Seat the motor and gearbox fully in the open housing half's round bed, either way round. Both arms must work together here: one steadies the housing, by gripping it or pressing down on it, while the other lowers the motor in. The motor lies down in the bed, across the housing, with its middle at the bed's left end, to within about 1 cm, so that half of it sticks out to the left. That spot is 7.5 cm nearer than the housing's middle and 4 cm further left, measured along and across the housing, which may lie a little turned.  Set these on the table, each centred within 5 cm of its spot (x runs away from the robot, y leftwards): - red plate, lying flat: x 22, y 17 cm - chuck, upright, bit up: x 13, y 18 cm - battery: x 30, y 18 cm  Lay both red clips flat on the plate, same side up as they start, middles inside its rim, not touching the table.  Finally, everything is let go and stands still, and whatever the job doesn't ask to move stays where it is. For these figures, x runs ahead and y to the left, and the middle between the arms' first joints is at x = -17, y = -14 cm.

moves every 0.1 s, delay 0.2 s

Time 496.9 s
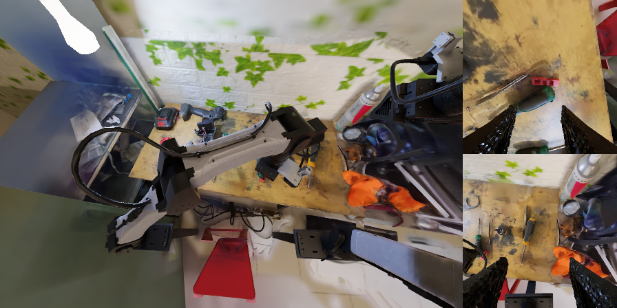C563 R589568310502590543600501492071 L529626298499600506440504420052

L495513498500503506500
L495513497500503506500
L495512497500503506500
L496510497500503505500
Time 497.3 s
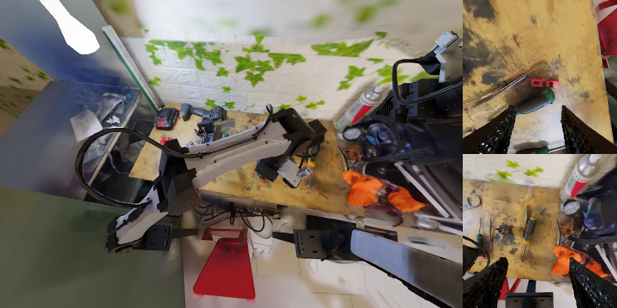C563 R589568310502590543600501492071 L529627298498600506440504420052

L496505498500503504500
L497499499
L497496500
L498497500
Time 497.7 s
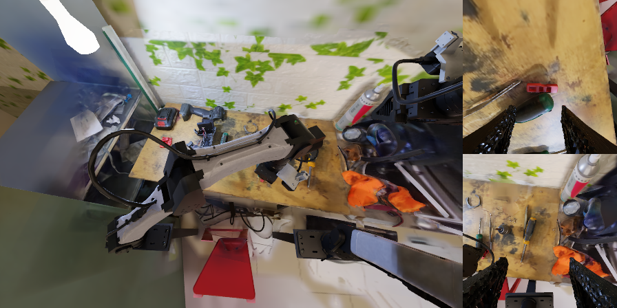C563 R589568310502590543600501492071 L528630297495600506438501422052

L497500499
hold
hold
hold
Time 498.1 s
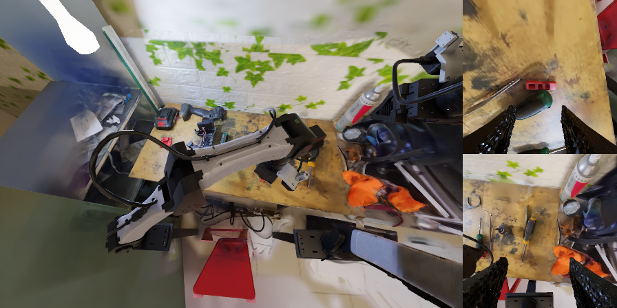C563 R589568310502590543600501492071 L528629297494600506437501422052

L498505500501500501500
L497510500503500503500
L497513499502500503500
L501512500
L504512501
L506513502502499498500
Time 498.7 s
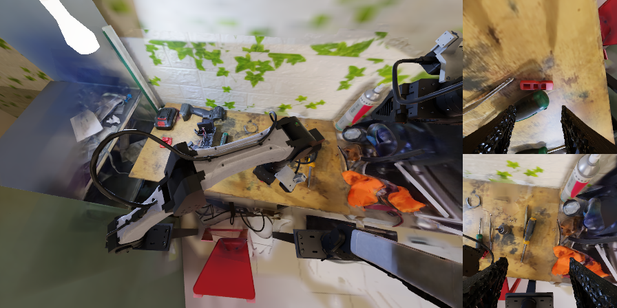C563 R589568310502590543600501492071 L526631296490599507436498423052

L507513503502499497500
L507514503502499497500
L508511503502499496500
L508507503502499496500
